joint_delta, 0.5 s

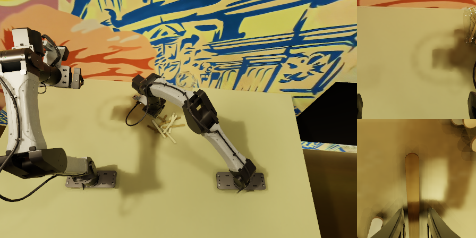R joints 50 147 129 -73 0 -8, 317 63 14, -1 -2 -100, 84 -54 0, 23. L joints 12 77 99 -85 6 12, 271 349 325, 47 0 -88, -2 -100 -1, 98. Camera -192 -32 925, 47 -2 -88, 1 -100 2

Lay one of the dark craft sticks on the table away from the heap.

R501501502499501500482 L500500500500500500458
